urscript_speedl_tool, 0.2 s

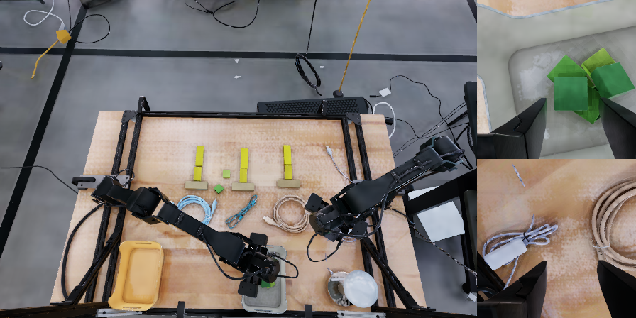R 292 915 197, -1 100 0, -87 -1 50, 37. L 80 982 61, 40 91 -11, -23 -2 -97, 37. Camera 1043, 1 91 41, 100 -1 0

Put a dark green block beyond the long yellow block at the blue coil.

speedl(in_tool([0.000, 0.000, 0.000, 0.00, 0.00, 0.00]), a=5) # right
rq_move(138) # right
speedl(in_tool([0.003, -0.008, 0.045, 0.00, 0.00, 0.00]), a=5) # left
rq_move(137) # left
